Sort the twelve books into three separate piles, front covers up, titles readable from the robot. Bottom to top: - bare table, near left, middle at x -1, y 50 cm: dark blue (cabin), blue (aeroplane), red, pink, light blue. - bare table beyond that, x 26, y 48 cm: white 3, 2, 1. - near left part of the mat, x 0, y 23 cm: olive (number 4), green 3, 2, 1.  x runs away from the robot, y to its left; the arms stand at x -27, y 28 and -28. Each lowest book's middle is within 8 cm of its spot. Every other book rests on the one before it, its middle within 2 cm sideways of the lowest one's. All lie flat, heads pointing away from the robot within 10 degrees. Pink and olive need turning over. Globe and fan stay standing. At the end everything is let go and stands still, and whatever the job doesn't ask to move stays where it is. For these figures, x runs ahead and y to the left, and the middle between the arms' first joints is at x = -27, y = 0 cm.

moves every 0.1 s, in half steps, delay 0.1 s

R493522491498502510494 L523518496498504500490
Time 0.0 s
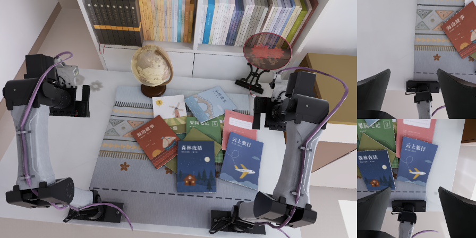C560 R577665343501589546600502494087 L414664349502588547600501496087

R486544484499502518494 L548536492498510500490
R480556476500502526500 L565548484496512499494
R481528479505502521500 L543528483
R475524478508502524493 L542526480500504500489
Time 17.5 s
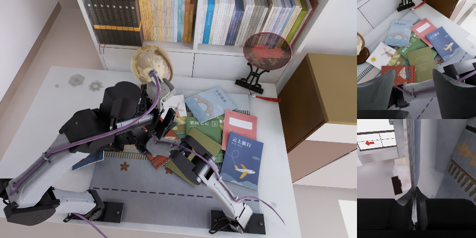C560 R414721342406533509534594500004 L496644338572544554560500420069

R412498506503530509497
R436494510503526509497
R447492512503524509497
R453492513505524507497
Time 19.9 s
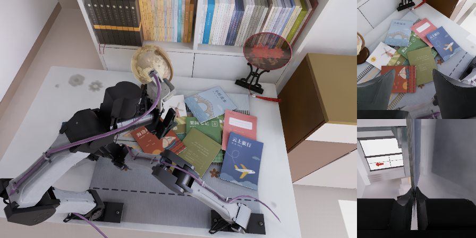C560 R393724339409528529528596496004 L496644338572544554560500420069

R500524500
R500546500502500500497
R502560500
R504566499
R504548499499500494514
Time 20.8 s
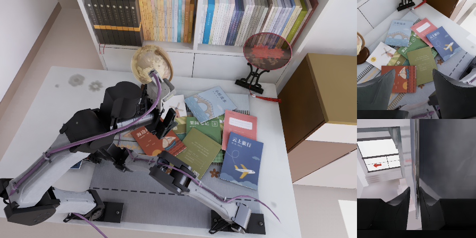C560 R393735339411535529535594493020 L496644338572544554560500420069

R502520502483502469500
R500520502483504467509
R500522502483504467507
R508524501488504474500
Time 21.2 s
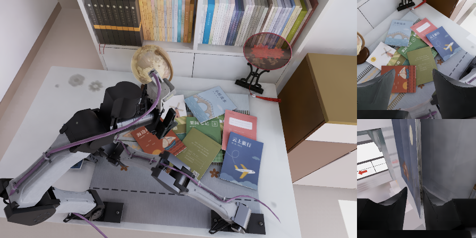C560 R393736340421557525554582483030 L496644338572544554560500420069

R516524499493502483500
R535524498494502489500
R549522496495500491500
R560496490494500487500
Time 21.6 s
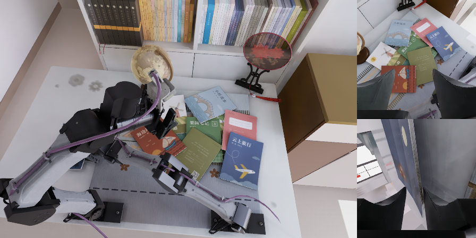C560 R395739339423559525556581481030 L496644338572544554560500420069

R563460486494498485500
R558422491496498487508
R551388496498498489508
R545362499500498490509
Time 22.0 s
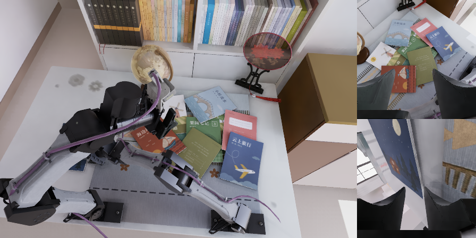C560 R402734336429567522563574477038 L496644338572544554560500420069

R536354500500498490505
R519382505
R510414512505498505500
R513454508
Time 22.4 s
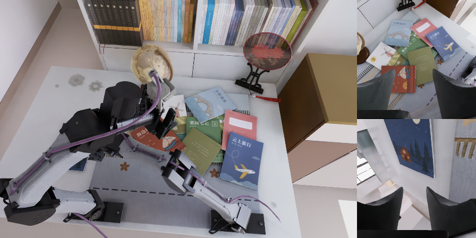C560 R405719336432570521566571476042 L496644338572544554560500420069

R517474507
R517474507
R515474507
R513474506
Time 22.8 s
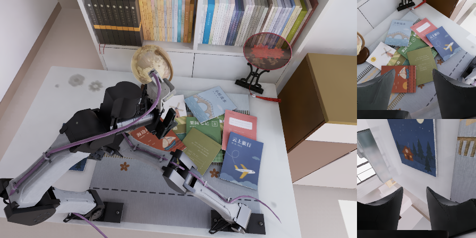C560 R406719336433571521567570476042 L496644338572544554560500420069

R510476504
R504484499
R503498494
R503512494
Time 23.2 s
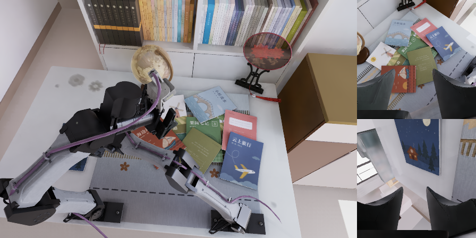C560 R406714337431569522566572478042 L496644338572544554560500420069

R503514494
R503514496
R503514496
R500510498
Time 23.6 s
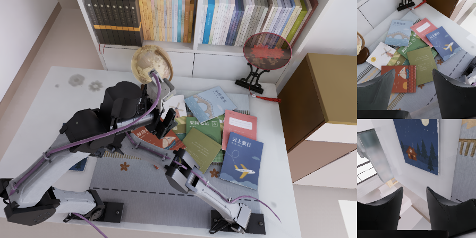C560 R407715337432570522566571478042 L496644338572544554560500420069

R500506498
R498504498
R498504498
hold
hold
R500504498
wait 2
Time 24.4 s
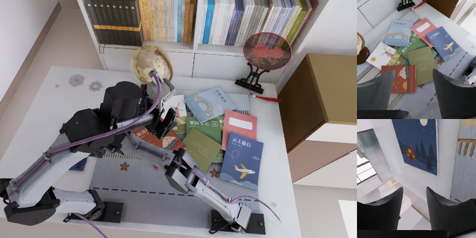C560 R407716337433571521567571477042 L496644338572544554560500420069

hold
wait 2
R526500512505494497500
R553498525509490493500
R573492536513486492500
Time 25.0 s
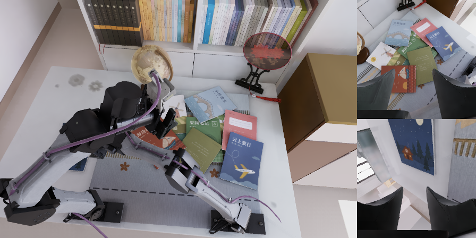C560 R410719336434573519570568479042 L496644338572544554560500420069

R581478548517486495495
R584474546519484495495
R581478538517482493500
R580486531517480493500
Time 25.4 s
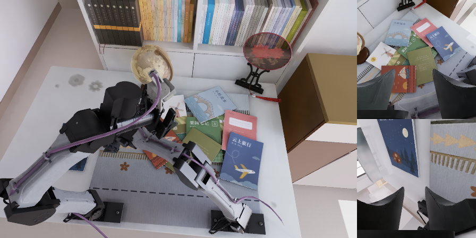C560 R424717344436574521574566487038 L496644338572544554560500420069

R582492530516480490500
R583494528516480490500
R583490528518480491495
R585490526516480490495
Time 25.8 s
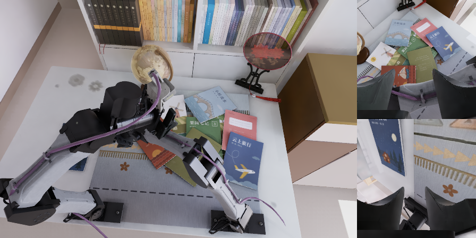C560 R438717348439577520578562497036 L496644338572544554560500420069

R585490526516480490500
R587494524516482490500
R589496523516482490500
R586498520514482490500
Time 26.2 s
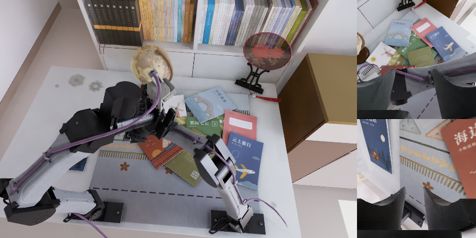C560 R452717352442579521581558507033 L496644338572544554560500420069

R586496522514484488494
R588496520514484488494
R588498520514484488500
R588498520514486488500
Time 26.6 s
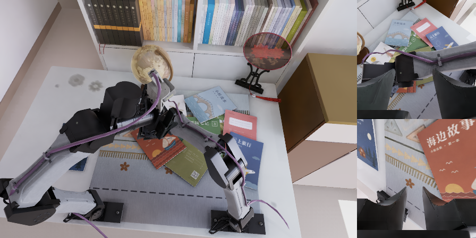C560 R466716355445581522583553515028 L496644338572544554560500420069

R590498521514486488500
R588500519512488486500
R588500520512488486494
R588500520512490486494
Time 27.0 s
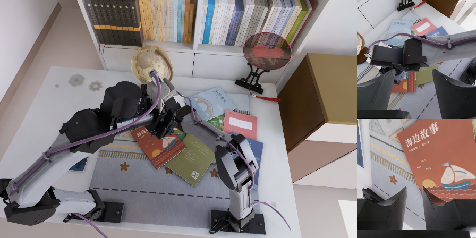C560 R480716359449583524586546522025 L496644338572544554560500420069

R590502521510492486500
R592502521510494486500 L512516498491494494500
R592502521511496484500 L525532494483490491500
R592504519511496484500 L535548494476486488500
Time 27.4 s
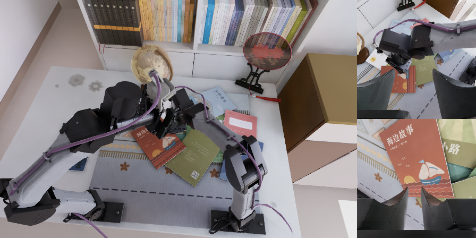C560 R494716362454584527588540526022 L497645338572544554561497421069

R592504521509498481494 L540556490472482487500
R596504522507502481494 L542558489470480485500
R596506522507502481500 L542558489470480485500
R596506520507504481500 L540558488470478485500
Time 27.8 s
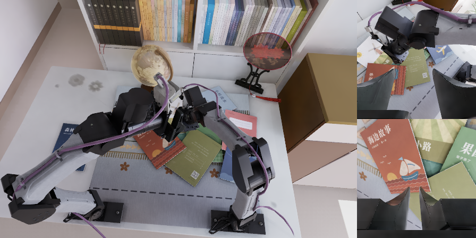C560 R508716365460586530591533526016 L504652337571546553566483427069

R596504518505506481500 L541558486470478487500
R597504516505508481500 L541558484470478487500
R597504516503510480494 L543556485470476485500
R599506512501510480494 L543558485470476485500
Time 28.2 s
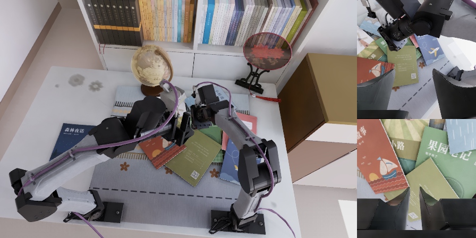C560 R522716368468588534594525522014 L510660335570548553570468436069

R597506512501512480500 L541558484470476485500
R598506508499514480500 L539560484470476485500
R598506506499514480500 L541558482472476485500
R599504504497516481500 L541558482472476485500
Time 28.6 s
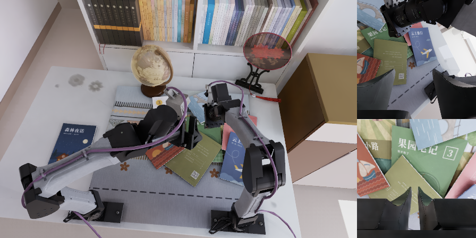C560 R537716370478591536597517515011 L517667333569550552572455448069

R599504500495516481500 L542558480472476487495
R600504496495518481500 L540560480472474487495
R598502498497518481500 L540558478472474485500
R598502494495520483490 L538558478472474485500
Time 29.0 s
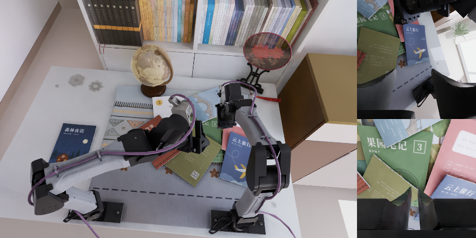C560 R552717370489593536599510505011 L524674330568552552573443462065

R600502486492520485490 L538560478472474485500
R598502486490520484500 L538558478474474488500
R566500491494514487500 L543566475470472485500
R537498498497506491500 L550572470468468483500
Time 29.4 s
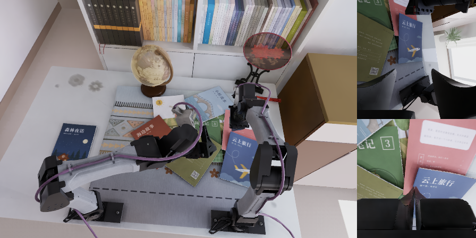C560 R566718367498595532600504494000 L531682327566554552571434478065

R516496503499502494500 L534560475474474488500
R512496504 L534562475474472488500
R512496504 L539560474472470483500
R512496504 L532552475478474486500
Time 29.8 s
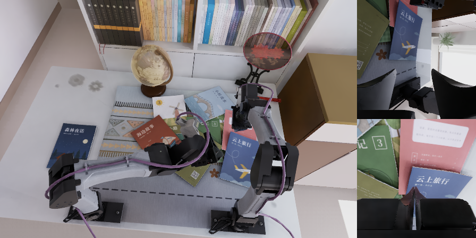C560 R567718367499595532600503494000 L538689323565556552567426496065

R509496506 L531564471476472488500
R509496508 L537564472474470486500
R505496509 L529556474478474488500
R503498507 L527560474478474488500
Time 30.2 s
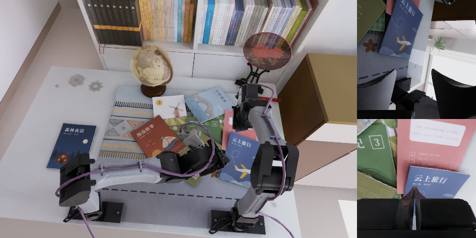C560 R568717367501595532600501493000 L545698318563559551562423513065

L527550474480474487500
R500504500 L527552472480474489500
R500504500 L516544478485480493500
R500504500 L515534484487480492495
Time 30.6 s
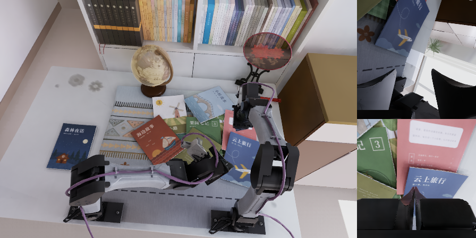C560 R568717367501595533600501493000 L549705315561561551556422527065

R500504500 L514524486489482490495
R500506500 L517526483491484492500
R500506500 L515526484493486493500
R498504500 L514520486495488493500
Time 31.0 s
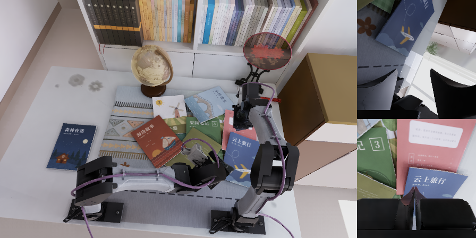C560 R568717367501595532600501493000 L551709313559562551552422535060

L512514488495488493500
L512516486495488495500
L514516486495490495500
L512512488497492495500
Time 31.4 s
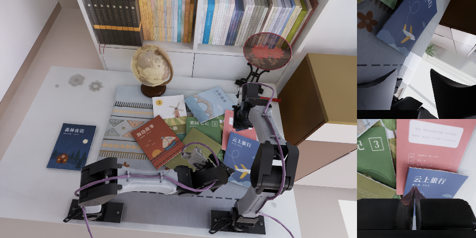C560 R568717367501595532600501493000 L552711312558563551549422540060

L511502492499492494500
L511496492501494494500
L510496491503496496500
L509496493
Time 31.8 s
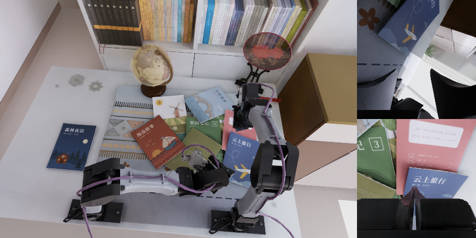C560 R568717367501595532600501493000 L552712312558563551547422542060

L509496493
L509496493
L507496495
L506494499
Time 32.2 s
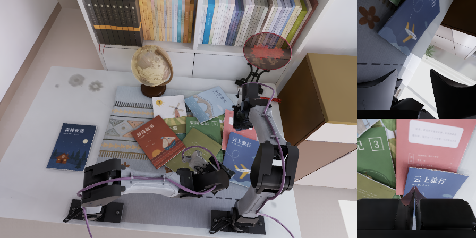C560 R568717367501595532600501493000 L553712311558562552547422541060

L504494503
L502496500
hold
hold
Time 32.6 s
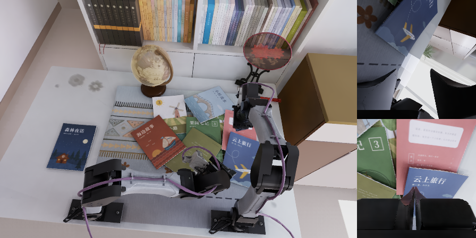C560 R568717367501595532600501493000 L553712311558562553546421541060

hold
R507524495 L504530499506500491500
R516546488 L510560500513498484500
R520564479 L494598497515498492500
R516576466492500501500 L481628503508498511500
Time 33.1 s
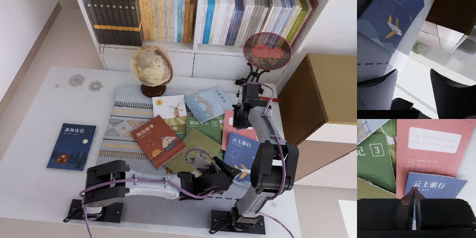C560 R570721369502594535600501492000 L559712311567548556531413538060

R508568473492498501500 L484614514505498519500
R502562478492498501500 L491584517502500514500
R502546478492498501500 L490554513502502511500
R502546478494498501500 L490540513503502509500
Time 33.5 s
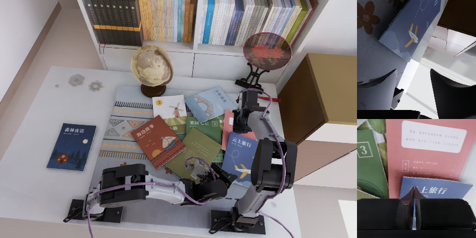C560 R570728368502594534600501492000 L559727311564551557535414537060

R501546480 L491534515501502508500
R502548478494498501500 L489538516501500508500
R502546476491498503500 L491536517501500508500
R500538476491498503500 L493530517501500506500
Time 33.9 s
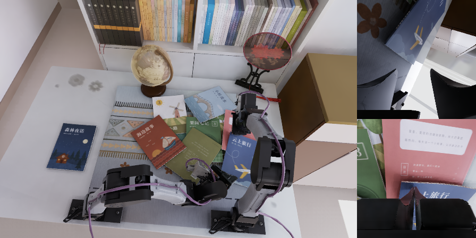C560 R570732368502594535600501492000 L560730311564552557536414537060

R500534476494500501500 L493526519
R500534474494500501500 L495526519
R500534474492500501500 L494526521
R501532472491500503500 L495524519
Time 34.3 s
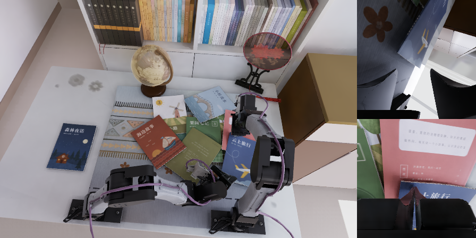C560 R570734368502594535600501492000 L560733312563552557536414537060

R500532474492500501500 L495518517
R500530474492500501500 L495510515
R500528474492500501500 L495506515
R500528474491500503500 L495504515
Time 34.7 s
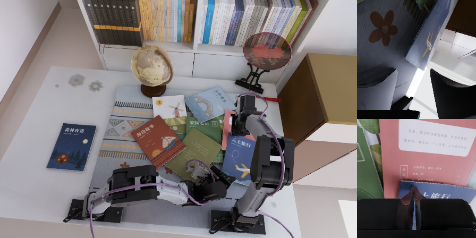C560 R570734368502594535600501492000 L560735312563552558537415537060

R500528474491500503500 L495504515
R500524474491500503500 L496504512
R500522476492500501500 L499504504
R500522476492500501500 L500504498
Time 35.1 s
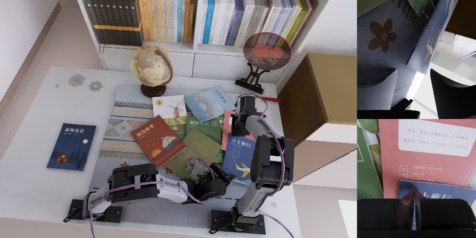C560 R570735368502593536600501492000 L559735314562552558538415536060

R500522476492500501500 L500504498
R500522476492500501500
R500522476492500501500
R500522476492500501500 L498506498
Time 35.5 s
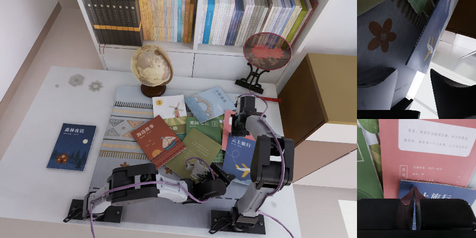C560 R570735368502593536600501492000 L559735314563552558538415536060

R500522476492500501500 L498510500
R500522476492500501500 L498510500
R500522476492500501500 L496510499
R500522476492500501500 L496510499
R500522476492500501500 L496510499
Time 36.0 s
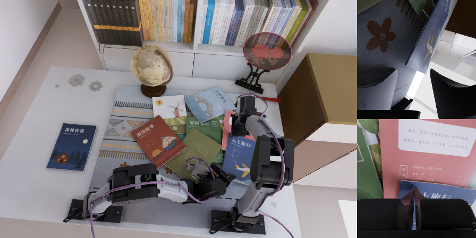C560 R570735368502593536600501492000 L560735314563552558537414536060

R500522476492500501500 L496510499
R500522476492500501500 L496510499
R500522476492500501500 L496510499
R500522476492500501500 L496510499
R500522476492500501500 L496510499
R500522476492500501500 L496510499
R500522476492500501500 L496510499
R500522476492500501500 L496508499
R500522476492500501500 L496508499
R500522476492500501500 L496506499
R500522476492500501500 L496502499
R500522474492500501500 L505502507
R499522471492500501500 L514502516
R499522469492500501500 L526500529
R499522469490500500500 L532498538
R499522469490500500500 L523490530505500497500
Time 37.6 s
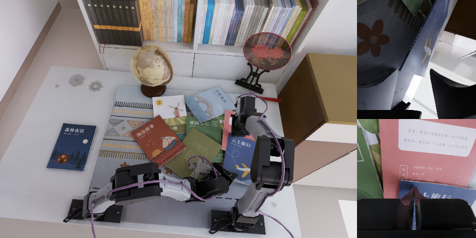C560 R570735368502593536600501492000 L564735318563552558537415537059

R499522469490500500500 L513478518510500489500
R499522467490500500500 L503472509515500482489
R499522467490500500500 L497466506518498479489
R499522467490500500500 L491470507520496477478
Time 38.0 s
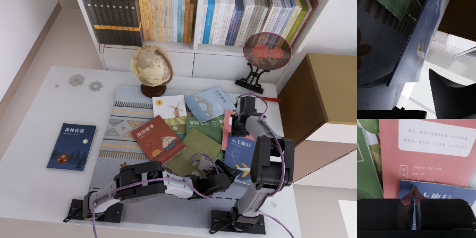C560 R570735368502593537600501492000 L567733319568543559529410533049

R497522467490500500500 L491468507522494475483
R497522467489498502500 L491474507520492479474
R497522467488498502500 L491478507517492481482
R499518469488498502500 L493480507515492484474
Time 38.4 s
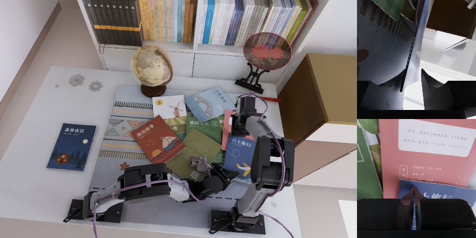C560 R570735368502593537600501492000 L567732320573528562516404525017

R499514469489500502500 L493482505512492486482
R498504475489500502500 L495478505508492491494
R497494479489498502500 L491494503504494501500
R499460482489498502520 L491472503502494498500
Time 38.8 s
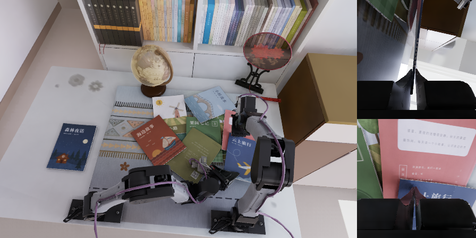C560 R571734367502594535600501492000 L567730320574521564509403522005

R499428492494498501520 L491454505503494496500
R502406511504498501527 L489438502503494496496
R503390531516498499513 L489422502503494494496
R503384531518498499520 L490410500503494492496
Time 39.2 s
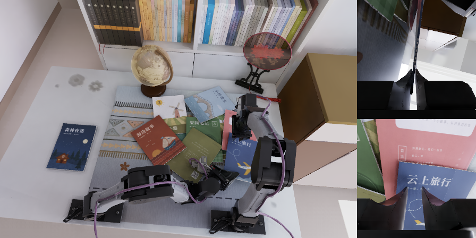C560 R570727362501597524600501492035 L567729320573523564512403522005

R504380527518500499513 L490400500504494490496
R504380527520500499520 L488386496504494488496
R502380525520498499513 L485374491506494489496
R503380521518498499520 L486364488506496487496
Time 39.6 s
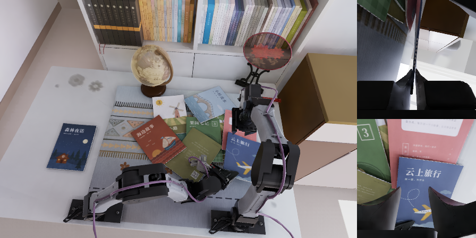C560 R570716363501597524600501492057 L565726320571527565516404523005

R503380521518500499513 L486356486509496485496
R503406519518500499508 L492370485507498483496
R501434516518498499500 L496390485507498483496
R501456508514498500500 L498410489505498483496
